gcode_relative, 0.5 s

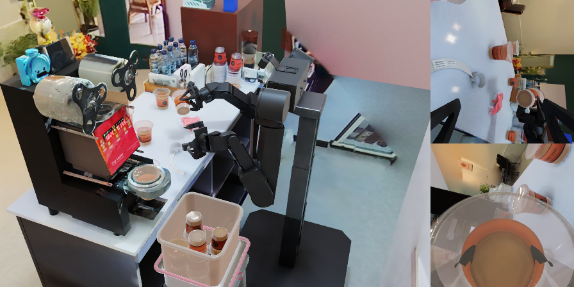R 483 9 183, 65 74 -19, 10 -33 -94, 64. L 336 259 175, 88 -33 -34, 26 -25 93, 99. Camera -297 1525 1118, 31 -76 -56, -93 -38 0

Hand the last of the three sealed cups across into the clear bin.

T1 G91 G1 X-26.6 Y45.6 Z15.6 A12.1 B4.4 C3.4 S23.3
T2 G91 G1 X27.5 Y-63.2 Z23.3 A-11.2 B-10.1 C-0.5 S100.0
